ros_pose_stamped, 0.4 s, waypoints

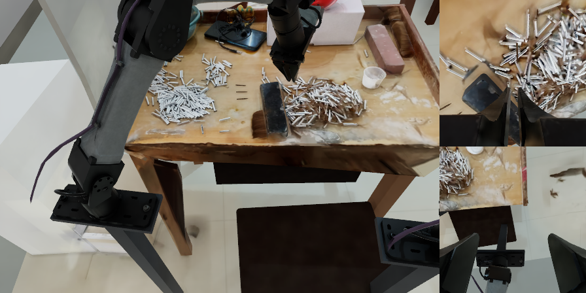R 273 -357 320, 48 -2 -88, 1 -100 2, 87. L 374 -45 58, 30 -27 -92, -41 -90 13, 9. Camera -241 2 558, 60 15 -79, 15 -99 -7
right_pose: {position: {x: 0.2728, y: -0.3572, z: 0.3198}, orientation: {x: 0.969, y: 0.006, z: 0.248, w: 0.010}}
right_gripper: {position: 0.0870}
left_pose: {position: {x: 0.3738, y: -0.0448, z: 0.0584}, orientation: {x: 0.959, y: -0.193, z: 0.176, w: 0.106}}
left_gripper: {position: 0.0090}

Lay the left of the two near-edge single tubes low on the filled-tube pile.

right_pose: {position: {x: 0.2727, y: -0.3572, z: 0.3198}, orientation: {x: 0.969, y: 0.006, z: 0.248, w: 0.010}}
left_pose: {position: {x: 0.3456, y: 0.0010, z: 0.0754}, orientation: {x: 0.974, y: -0.126, z: 0.158, w: 0.102}}
left_gripper: {position: 0.0254}
